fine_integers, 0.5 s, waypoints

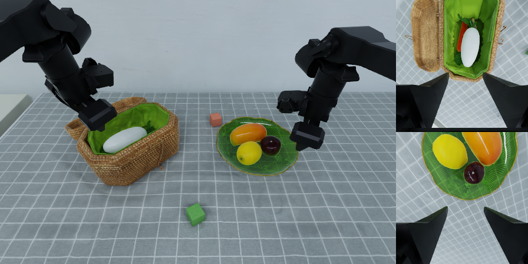R 413 -252 132, 2 1 -100, 86 -50 1, 71. L 423 267 192, 16 -1 -99, -68 -73 -10, 66. Camera 19 21 532, 73 -1 -69, -2 -100 0
41272,-25212,13239,27224,15622,311,7070,42303,26658,19213,-28708,11351,-2395,6601

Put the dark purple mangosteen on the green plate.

38168,-27084,16317,27500,15136,329,7196,42273,26748,19283,-28737,11383,-2381,6662
